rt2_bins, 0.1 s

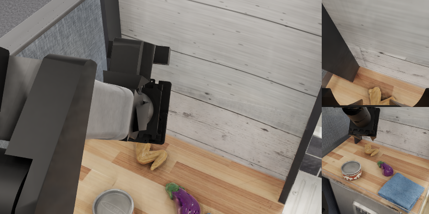R 372 110 65, 68 23 -70, 32 -95 -1, 47. Camera -35 -141 612, 62 32 -71, 46 -89 0

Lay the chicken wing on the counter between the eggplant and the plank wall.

0 128 128 126 128 129 127 90
